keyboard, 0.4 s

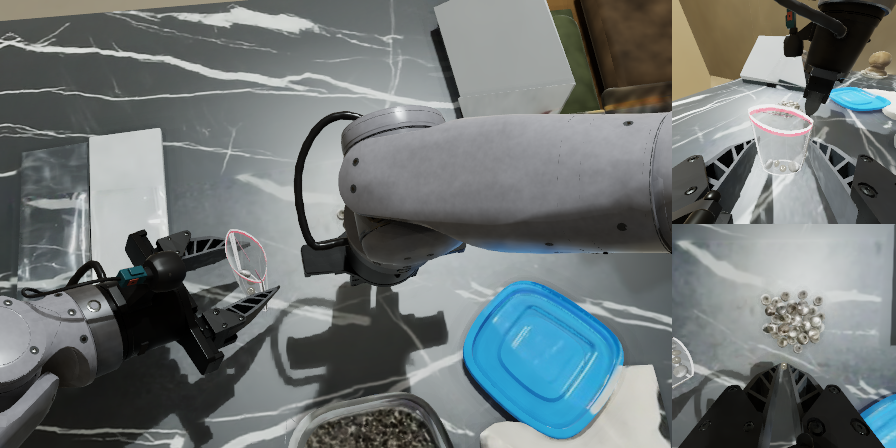R 38 845 362, -2 99 14, 98 0 17, 6. L -76 819 353, 76 40 51, 56 0 -83, 51. Camera 859, 0 90 44, 100 0 0

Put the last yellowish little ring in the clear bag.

R> a17 r37 s2 i4 q14 j3 x3 L> x6
